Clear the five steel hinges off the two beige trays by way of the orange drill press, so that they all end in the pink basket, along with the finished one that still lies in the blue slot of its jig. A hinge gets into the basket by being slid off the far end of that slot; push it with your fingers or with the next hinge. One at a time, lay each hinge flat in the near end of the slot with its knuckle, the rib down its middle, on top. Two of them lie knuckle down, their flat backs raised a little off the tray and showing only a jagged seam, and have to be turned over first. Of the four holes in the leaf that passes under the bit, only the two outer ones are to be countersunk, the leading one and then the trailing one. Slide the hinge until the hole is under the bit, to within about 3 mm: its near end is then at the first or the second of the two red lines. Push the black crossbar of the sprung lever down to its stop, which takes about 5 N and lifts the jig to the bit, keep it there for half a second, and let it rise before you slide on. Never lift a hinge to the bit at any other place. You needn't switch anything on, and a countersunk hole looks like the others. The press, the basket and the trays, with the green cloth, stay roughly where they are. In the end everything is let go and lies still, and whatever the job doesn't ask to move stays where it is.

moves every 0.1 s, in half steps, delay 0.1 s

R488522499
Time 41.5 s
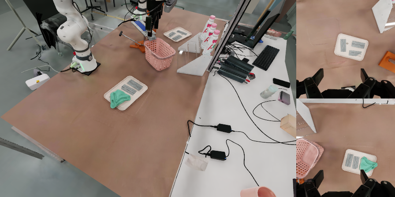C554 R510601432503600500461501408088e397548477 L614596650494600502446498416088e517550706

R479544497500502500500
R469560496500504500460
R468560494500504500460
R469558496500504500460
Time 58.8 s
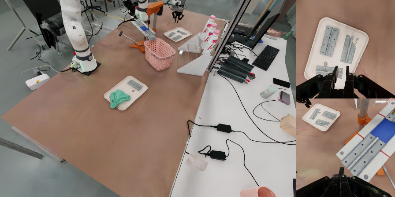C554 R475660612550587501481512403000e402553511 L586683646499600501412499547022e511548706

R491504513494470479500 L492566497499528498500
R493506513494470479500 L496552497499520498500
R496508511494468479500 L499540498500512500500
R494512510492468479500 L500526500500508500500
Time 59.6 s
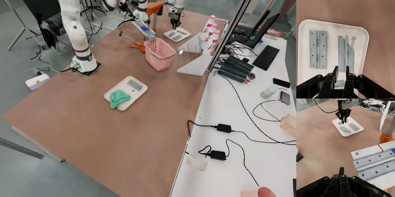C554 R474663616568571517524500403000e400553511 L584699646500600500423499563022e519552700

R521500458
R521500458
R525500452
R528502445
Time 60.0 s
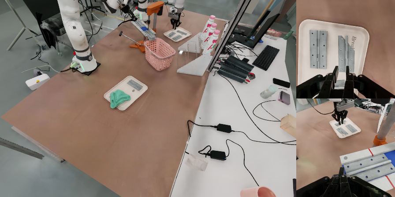C554 R479663608568571518525500403000e398551508 L585699646500600500423500563022e519552700

R526502446
R513502469
R511502472
R512500471
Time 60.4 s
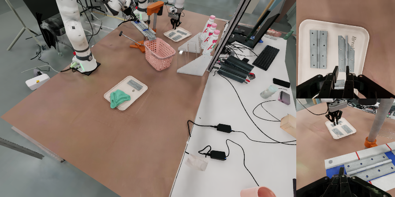C554 R484663600568571518525500403000e397550504 L585699646500600500423500563022e519552700

R518500464
R509502478
R504502487
R505502484
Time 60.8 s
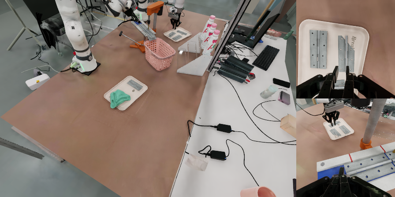C554 R486663595568571518525500403000e396549503 L585699646500600500423500563022e519552700

R510500479
R507502478
R503504485
R502504486
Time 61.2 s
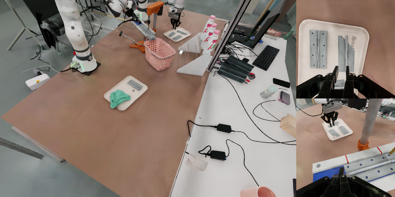C554 R488662593568571518526500403000e396549502 L585699646500600500423500563022e519552700

R505502484
R506502481
R502504486
R498504492
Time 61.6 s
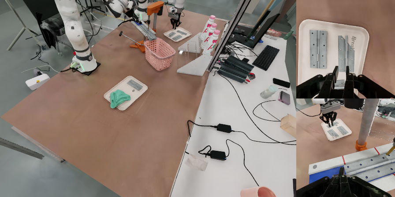C554 R489662591568571518525500403000e396549502 L585699646500600500423500563022e519552700

R497502495
R498502496
R498502496
R498502496
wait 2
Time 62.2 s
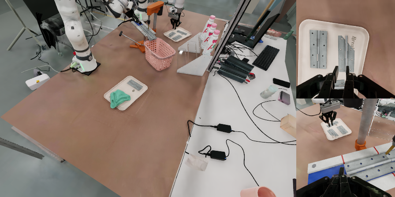C554 R489663590568571518525500403000e396549501 L585699646500600500423500563022e519552700

hold
hold
R481484498 L495522503
R462468495499500503500 L490544503500502500500
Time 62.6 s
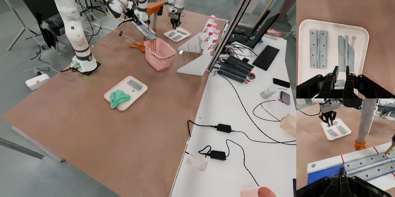C554 R489663590568571518525500403000e394548501 L584700646500600501423499563022e520552700

R437472487497502508500 L490560503
R429490480496506513500 L494556501497502499500
R428508478494506519500 L499540498
R432508481495506521500 L502530499
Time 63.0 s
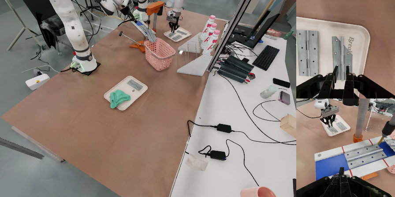C554 R477659587564575515523500403000e384546497 L582710647500600500423500564022e525555696

R432514481494506523500 L504522498
R433524478491508527500 L504516498
R435528479493508530500 L504510500
R438526480493508530500 L504508500
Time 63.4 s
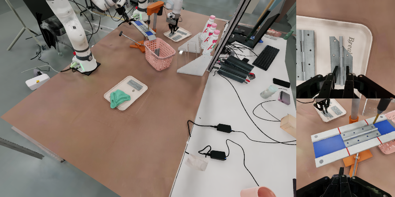C554 R463663582550586508517499402000e376545494 L582714647500600500424500564022e527557695

R436528476493508530500 L504506498500500500478
R435530479491508531500 L504504498500500500478
R437532483494506528500 L504504498500500500480
R441534485495506525500 L504506498500500500491
